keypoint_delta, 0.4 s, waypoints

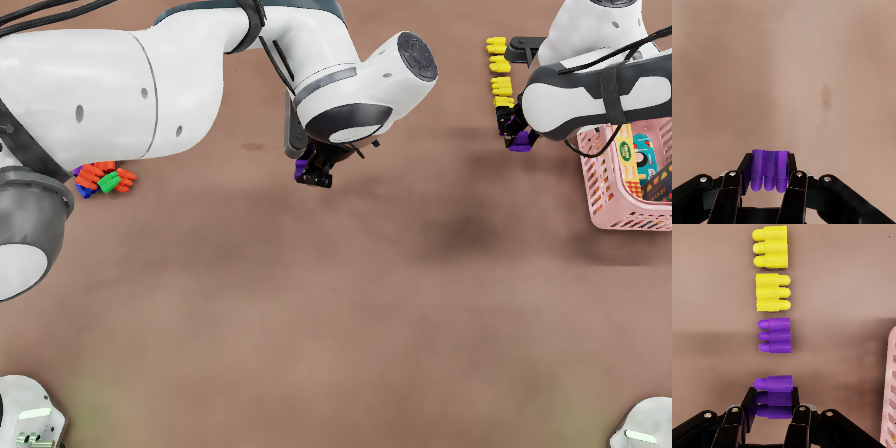R 347 837 514, 0 100 -1, 100 0 -1, 36. L -55 812 440, -45 89 6, 2 -5 100, 38. Camera 892, 0 93 38, 100 0 0

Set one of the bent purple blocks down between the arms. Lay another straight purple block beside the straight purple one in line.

R499526509537500501465500502 L518543502502504450504498526
